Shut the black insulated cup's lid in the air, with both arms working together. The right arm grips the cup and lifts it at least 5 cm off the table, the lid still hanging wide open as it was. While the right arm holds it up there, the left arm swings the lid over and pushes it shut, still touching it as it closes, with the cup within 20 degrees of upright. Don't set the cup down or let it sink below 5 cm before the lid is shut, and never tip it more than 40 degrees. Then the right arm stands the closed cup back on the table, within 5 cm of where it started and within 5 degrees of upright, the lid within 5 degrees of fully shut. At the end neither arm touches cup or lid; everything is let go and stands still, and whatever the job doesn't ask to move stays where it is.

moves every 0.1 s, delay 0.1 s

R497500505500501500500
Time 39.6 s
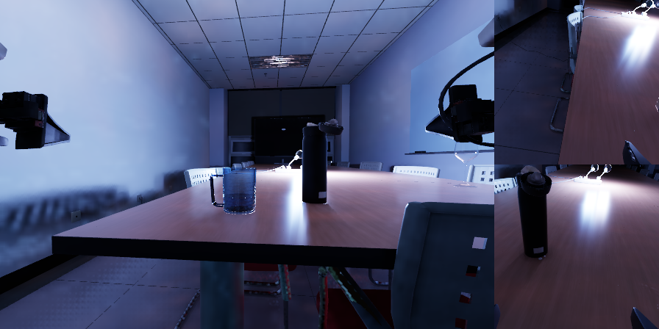C502 R575491331498510599600496502087 L427495332503512599600493498088

R494501510500503500500
R489498523502508500500
R485494534504512501500
R479489546508517503500
R475482555511519504500
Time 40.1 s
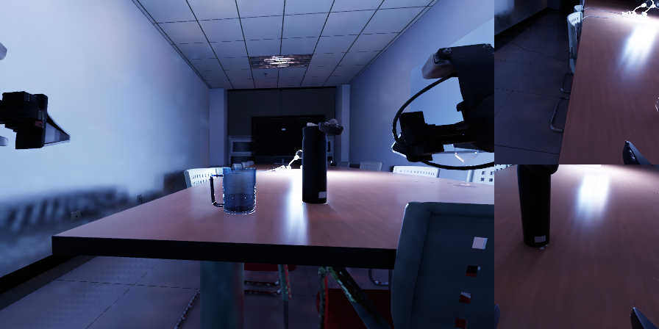C502 R567497341505518598600491497087 L427495332503512599600493498088

R472481559512520505500
R472486558510520505500
R471493556506520504500
R471498554504520503500
R472501553503519502500
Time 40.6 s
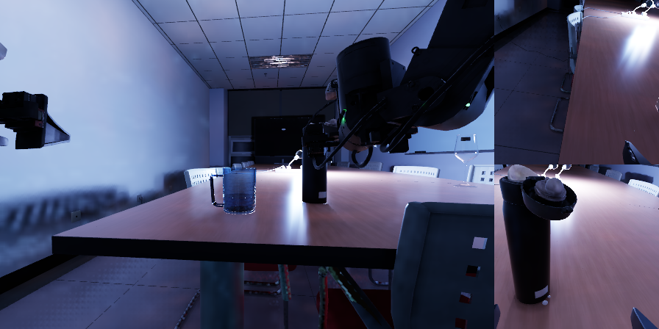C502 R551494370532509594595495468087 L427495332503512599600493498088

R472504553501519501500
R476503546501517501500
R479503537500514501500
R487502524500510500500
R493501514500507500500
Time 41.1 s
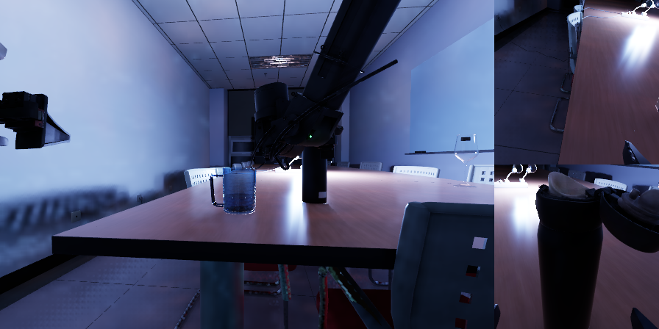C502 R537496394554507584584497446087 L427495332503512599600493498088

R498500505500505500500
hold
R501498499
R501497499
R501497499
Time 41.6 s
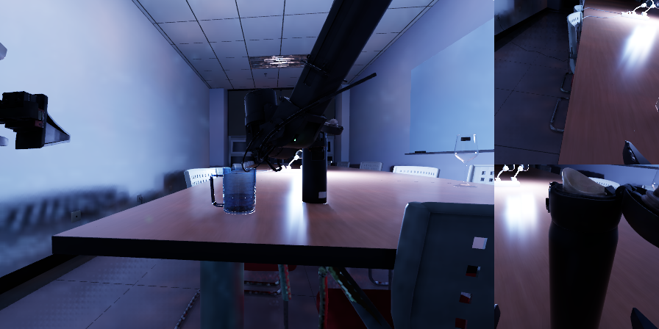C502 R536497396558507581582496442087 L427495332503512599600493498088

R501498499
R500498500
hold
hold
hold
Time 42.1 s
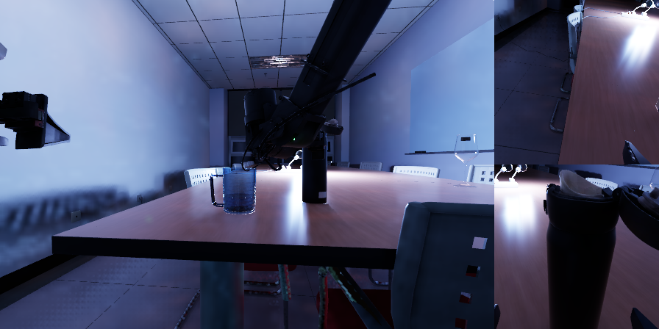C502 R536497396558507581581497442087 L427495332503512599600493498088

hold
R505500505501500500500 L505498502500503500460
R509500509502501499500 L510496505500506500460
R518502521504502498500 L523488511502514500460
R526504530505503496500 L533479516505519499460
R526504530504503495500 L542473519507524499460
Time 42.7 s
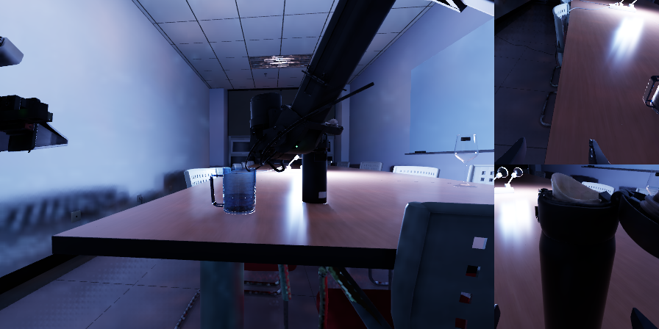C502 R540497401561504579579498439087 L432495335514516598599492487033

R521503525504502496500 L545470520507526499476
R513502519503501497500 L546470520507528499495
R509503515503500497500 L546471520507528499500
R505502509501499498460 L544474518507526499500
R501500504501499499460 L541476516506524499500
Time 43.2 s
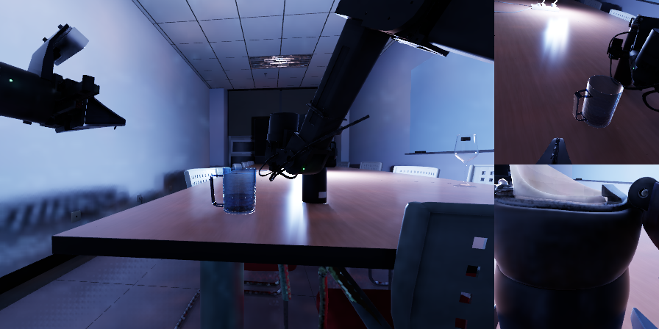C502 R550499411565497576576498435081 L453486345553511584585491448000

R498498502500498499460 L529481511505518499500
R499497501500499499460 L519487506504512499500
R500497501501499500460 L509493502502506499500
R500498501500500500460 L504495500502503500500
R500498501 L501496500
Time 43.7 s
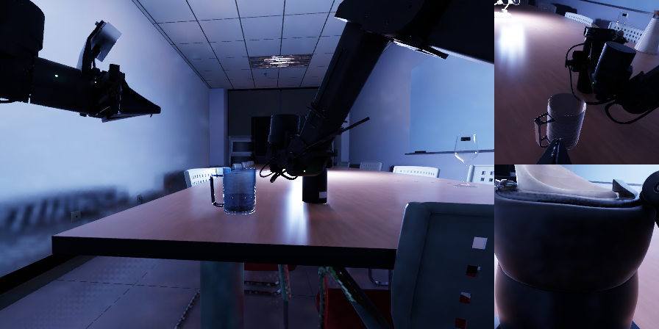C502 R550500411565497576576497435067 L463480350570507571572492431000

R500498501 L501497500
R500498501 L501497500
R500498501 L500497501
R500498501 L500498500
hold
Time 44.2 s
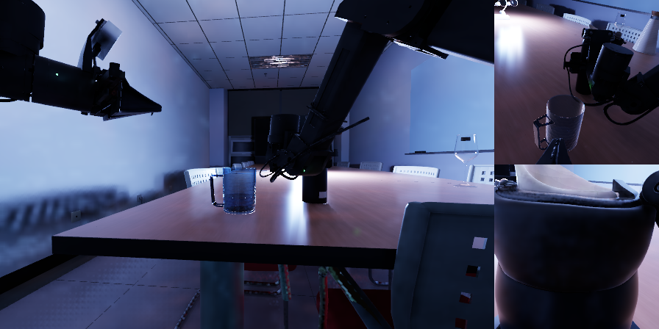C502 R550500411565497576576497435067 L463480350571507571571492430000

hold
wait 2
R500492500 L502499501
R499486500501499500490 L503499502500502500500
R495480492501490500490 L507498504500504500500
R491474484503482501490 L511498505500507500500
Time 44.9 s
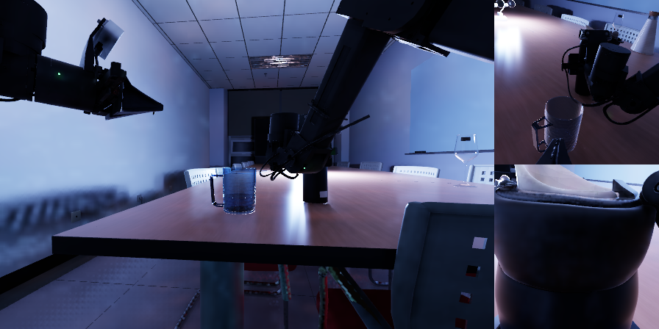C502 R549499411563498578577493437067 L464479350572506569570493429000

R486473479505474503490 L516496507501509499500
R480475478506469505490 L519495507501512499500
R479477477507468506490 L523494509502514499500
R480476476508468507490 L525493509502515499500
R481474475508468507490 L525494509501515500500
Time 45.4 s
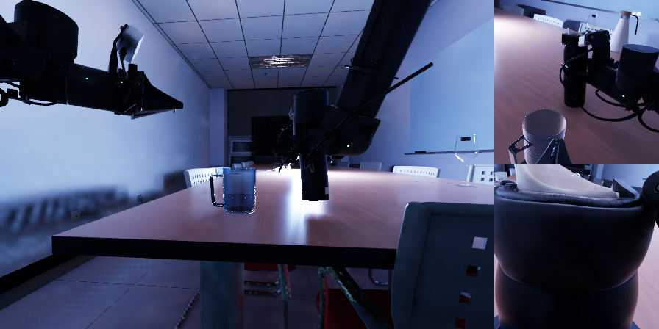C502 R543496399524504597597491477067 L473477354583505556556493418000

R482471475508469507490 L525494509501515500500
R481469474508469507490 L525496509501515500500
R480469473509468507490 L525497509500516500500
R480469473509468506490 L525496509500516500500
R480469473509468506490 L525497508500515500500
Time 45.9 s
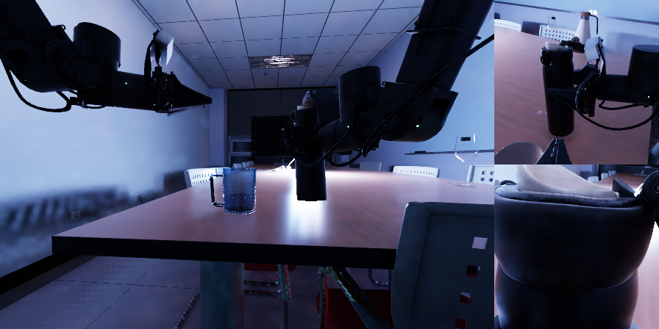C502 R535494386474507596596497527067 L485474360594502534534496406000

R480469472508468506490 L524497508499515500500
R480470470508468505490 L524497508499515500500
R480472469507467504490 L524497508499516500500
R481475469507467504490 L524498508499516500500
R481477469506467504490 L524497508499516500500
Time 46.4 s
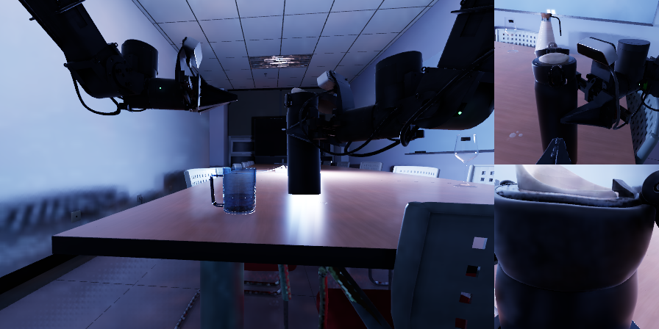C502 R528488373430503571571503570067 L496471366600501510510498401000

R482476469506468503490 L524497508499515500500
R482478469506468503490 L523498507499514500500
R484482469505468502490 L521498506499513501500
R485485470504469502490 L517499505499511501500
R486486471504471502490 L513499504498509501500
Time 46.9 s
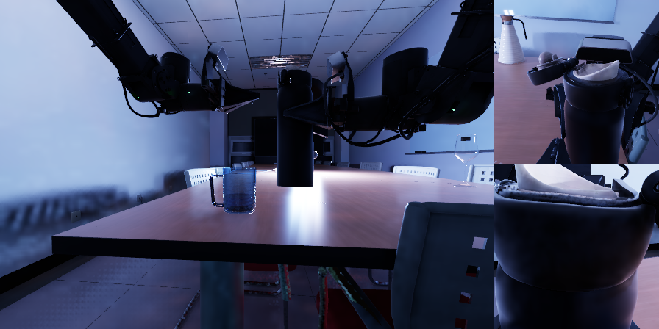C502 R519482357402498521521505598067 L508468371599500486486500401000

R490489479504479502490 L509501502498507501500
R494491487504486501490 L506501500498505500500
R497493496503494501490 L503502499498503500500
R499495501
R499496503502502501490
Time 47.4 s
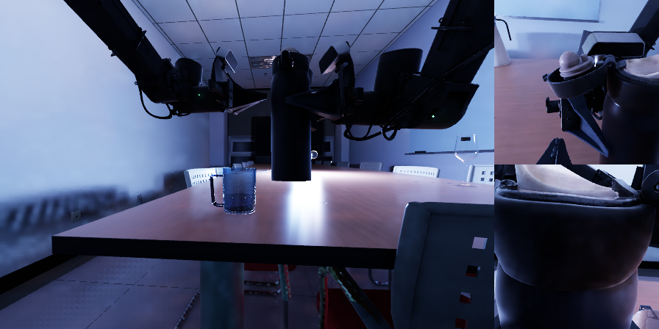C502 R517479350400497498498504600067 L511469372598500479479500402000

R499497504502502501490
R499497504502502501490
R499496504502502501490
R500497504502502501490
R500498504501502501490
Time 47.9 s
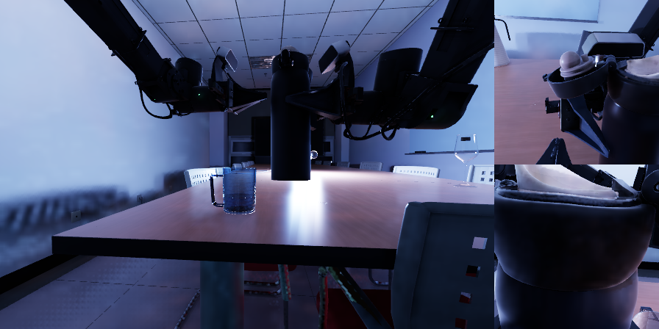C502 R516479350400496498498503600067 L511469372598500479479499402000

R500499503
R500499502
hold
hold
hold
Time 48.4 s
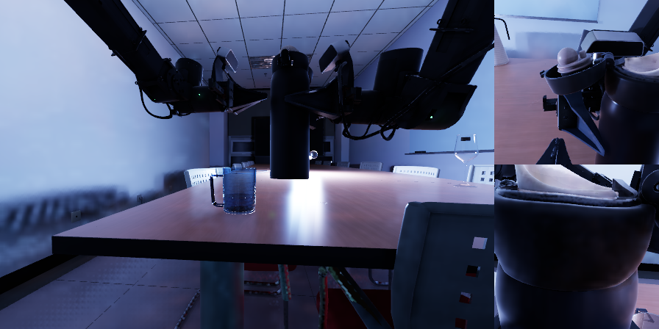C502 R516478351400496499499502600067 L511469372598500479479499402000

hold
L506500498
L512500496
L524499493
L533499493
L527499495
L526495497
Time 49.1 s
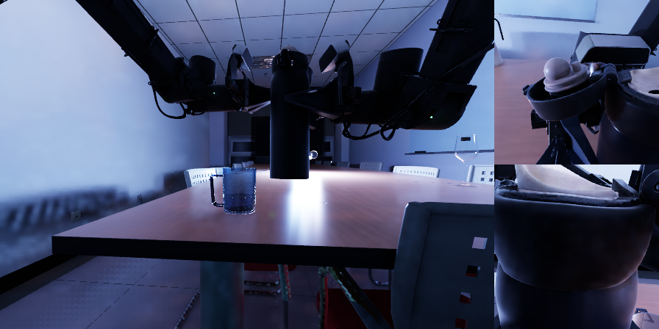C502 R516478351400496499499502600067 L522469367597500477477498403000

L529490499
L521493500
L512486504
L504475511500498501500
L501467508501497503500
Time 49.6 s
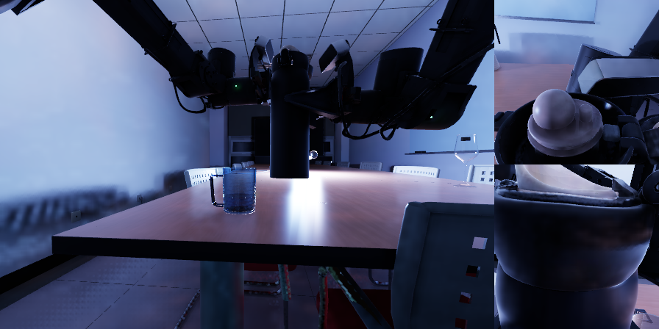C502 R516478351400495500500502600067 L530464367597500477477498403000

L499467503502498505500
L496471494502499507500
L493474486502500508500
L491483481502500509500
L489484477503500508500
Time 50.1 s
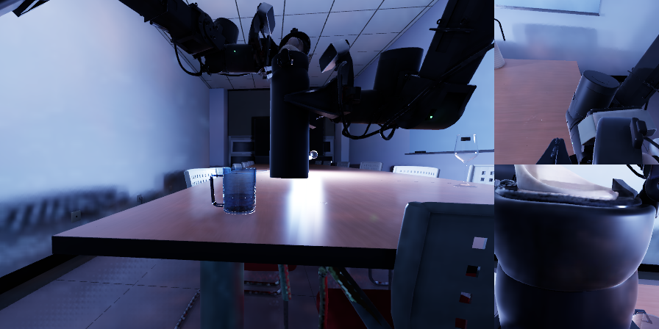C502 R516478351400496500500502600067 L528449366597511479479497402000

L489490476503500507500
L490494476503500506500
L491499479503500505500
L491503482502500505500
L492506484502500504500
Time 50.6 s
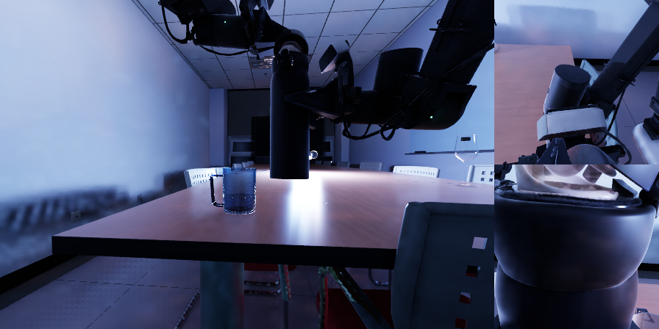C502 R516478351400496499499502600067 L524447356596520479479497402000

L492508485502500504500
L495508490503500502500
L496508494
L498508497
L498507498
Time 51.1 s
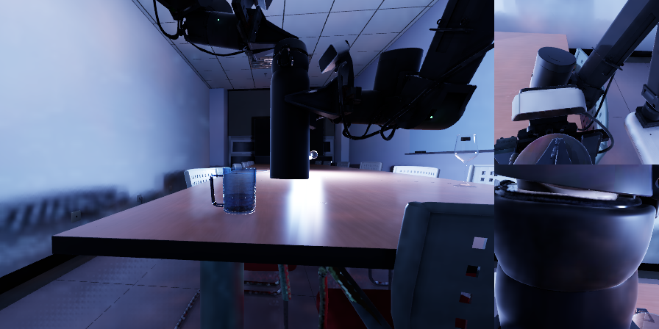C502 R516478351400496499499502600067 L522451351594525478479496402000

L499506499
L499505499
L499502500
hold
L499496500
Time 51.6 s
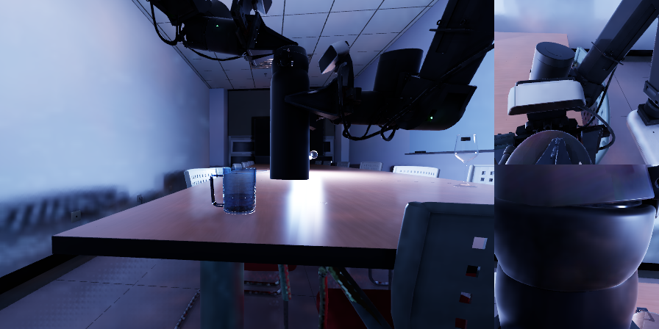C502 R516479351400496499499503600067 L522454351595524479479498402000

L499491500
L492483502
L485480505
L485487504
L489495501
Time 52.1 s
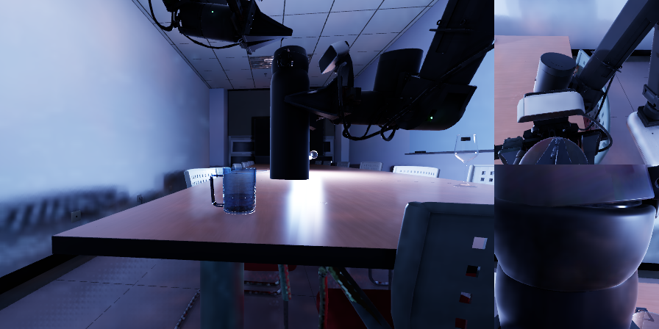C502 R516479351400496500500503600067 L519447352595524480480500402000

L493499499
L493499500
L496498500
L498499500
hold
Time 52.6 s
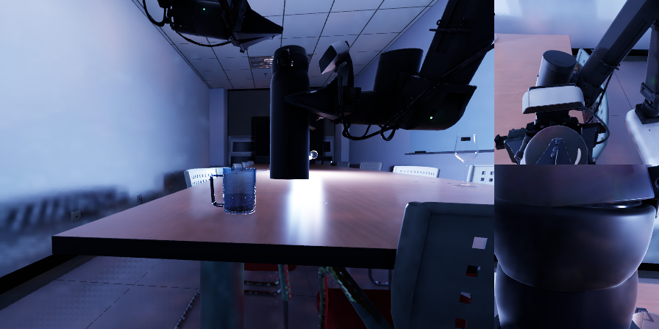C502 R516479351400496500500503600067 L516446353595525480480499402000

hold
hold
hold
hold
hold
hold
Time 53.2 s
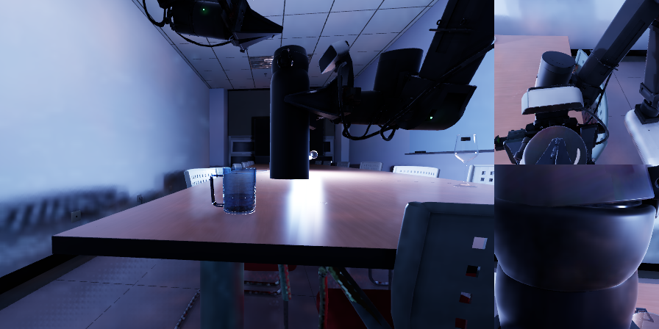C502 R516479351400496500500503600067 L516446352595524479479499402000

hold
R502501504501502500490 L494500498
R505502509501504500490 L489500497
R511506523500509500490 L473499492
R516509535498514500490 L461497487
R520513544497517500490 L455496484
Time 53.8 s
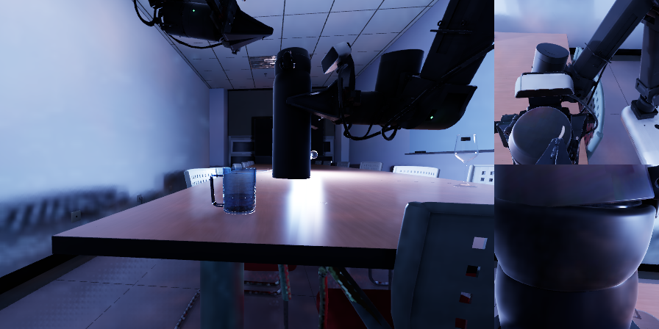C502 R520479358400496508508500600067 L507446351595525480479498402000

R521515545498517500490 L456498484
R521515544499517500490 L468499486
R521514543499517500490 L479499489
R521513543500516500490 L491498492
R521513543500516500490 L496497495
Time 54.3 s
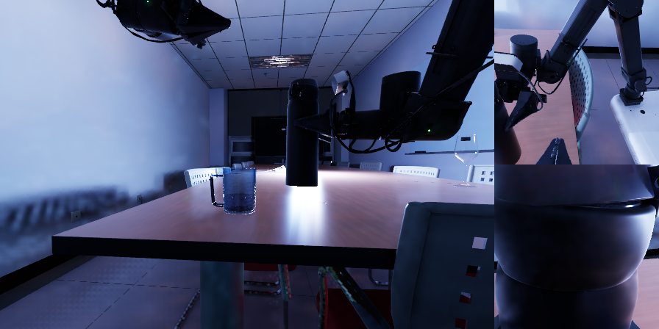C502 R529485377406496533533502594067 L493446347595525480479498402000

R522512542500516500490 L499497496
R521512542500516500490 L500497497
R521511542500516499490 L500497497
R521511542500516499490 L500497498
R520510538501514499490 L500498498
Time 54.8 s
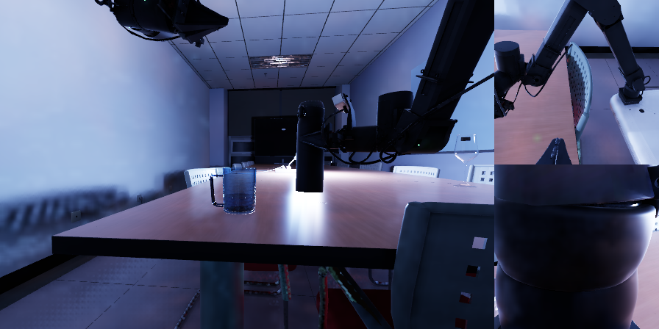C502 R539491398419497558558503581067 L493446346595524479479499402000

R519509536501513500490
R513510523502508500490
R506510512502504500490
R500509503
R498506500504498499490
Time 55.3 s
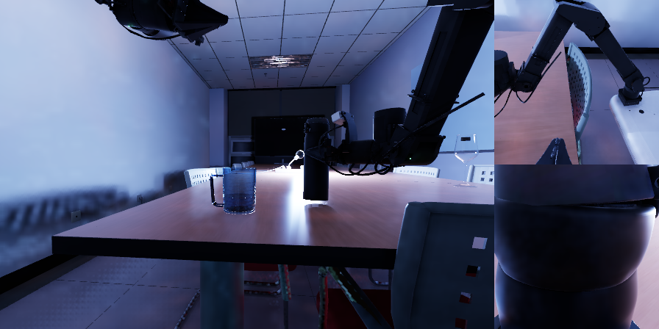C502 R546499411431499572572505569067 L493445346595524479479500402000

R497503498504498499490
R497504497503498499490
R498503497502498500521
R498503497501498500521
R498504497500498500517
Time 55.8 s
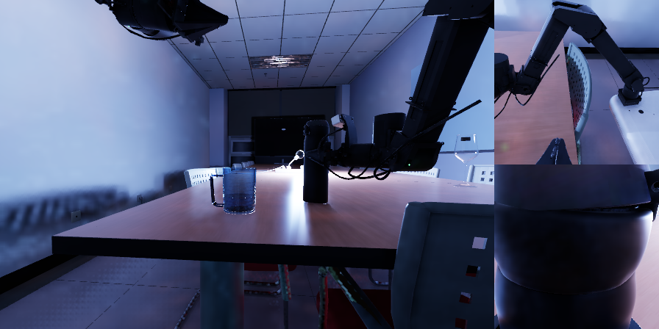C502 R546498411431496572572500570077 L493445346595524479479499402000

R498512497496498500500
R497513497495498500500
R497512497496498500500
R498511497496498500500
R499507498
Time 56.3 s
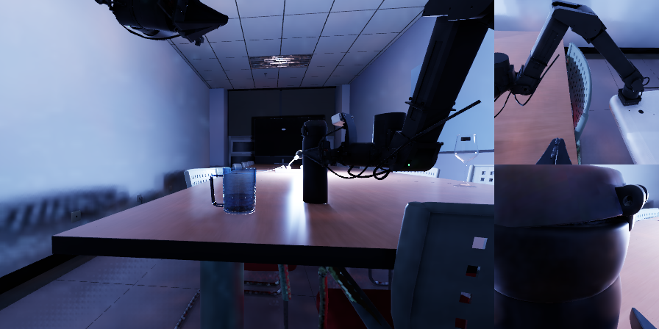C502 R546498411430495571571500570086 L493445346595524479479499402000

R499503499
hold
hold
R504500496
R507499493
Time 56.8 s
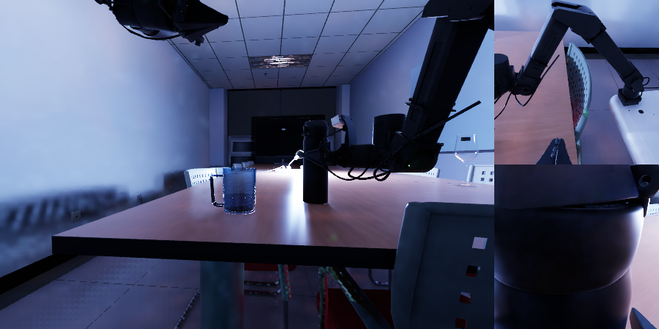C502 R546500410429497571571502571086 L493445346595524479479499402000

R516492484
R524483477
R528480474504500500500
R527482473503500500500
R518487479
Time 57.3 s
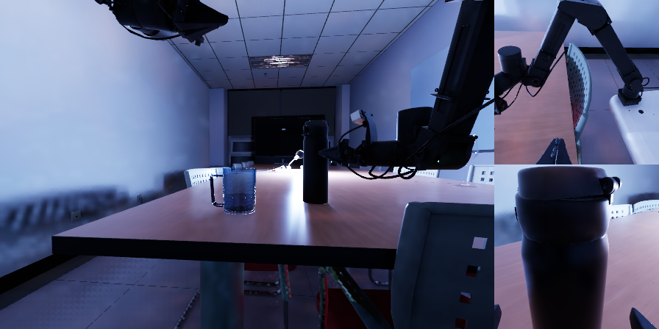C502 R557498400430498571571503570086 L493445346595524479479499402000

R511489487
R505492494
R501493498
R500494499
R500494500
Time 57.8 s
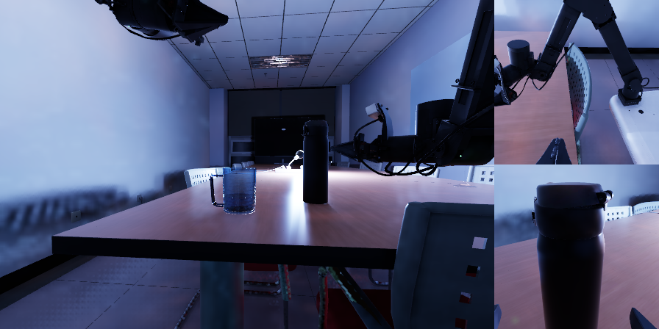C502 R559496396429498570570503571086 L493445346595524479479499402000

R500494500
R500494500
R501496500
R501498500
hold
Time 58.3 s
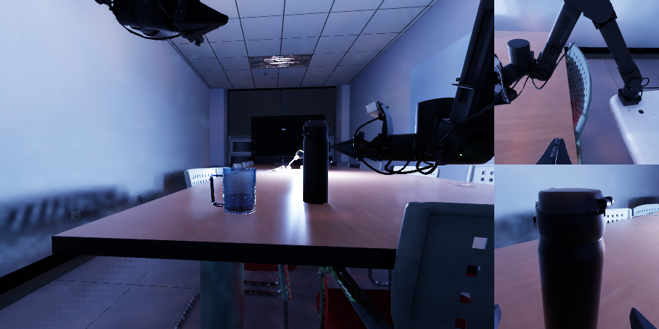C502 R559495396429497570570502571086 L493445346595524479479499402000

hold
hold
hold
hold
hold
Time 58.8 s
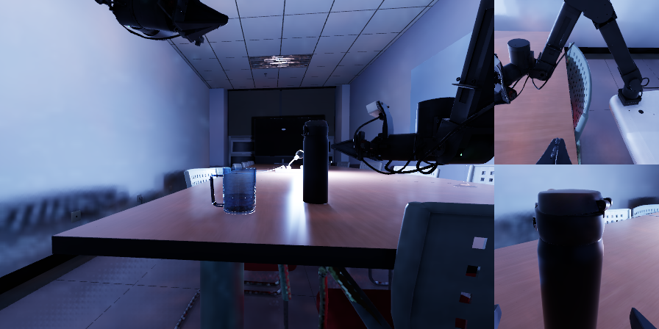C502 R560495396429497570570502571086 L493445346595524479479499402000

hold
hold
hold
hold
hold
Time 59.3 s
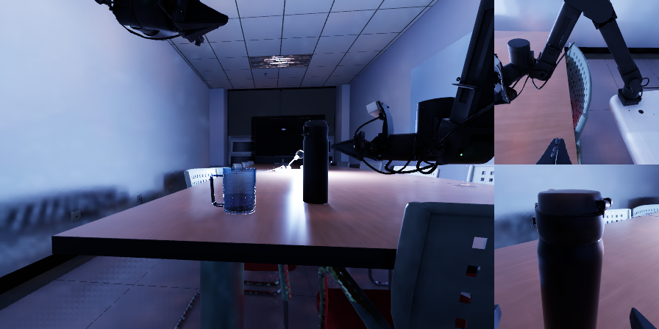C502 R560495396429497570570502571086 L493445346595524479479499402000

hold
hold
hold
